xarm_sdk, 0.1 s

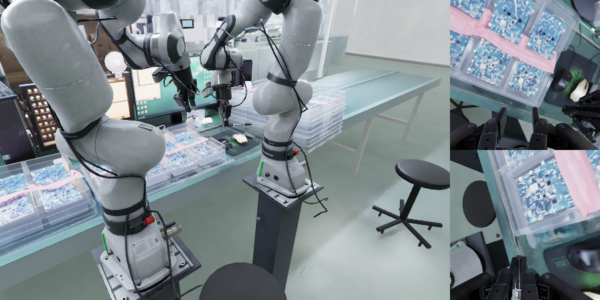R 303 -281 171, -39 20 -90, 85 -30 -44, 10. L 291 -86 300, 13 -28 -95, 43 -85 31, 39. Camera -581 424 647, 69 -54 -48, -62 -79 1
right.set_servo_cartesian([303.0, -280.6, 171.2, -154.1, -2.9, 69.3])
right.set_gripper_position(93)
left.set_servo_cartesian([291.1, -86.0, 300.4, 162.2, 0.8, 26.7])
left.set_gripper_position(373)

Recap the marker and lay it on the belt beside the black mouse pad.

right.set_servo_cartesian([272.7, -315.5, 155.8, -160.4, -1.6, 79.3])
right.set_gripper_position(0)
left.set_servo_cartesian([290.5, -83.7, 302.6, 162.1, 1.2, 26.4])
left.set_gripper_position(377)
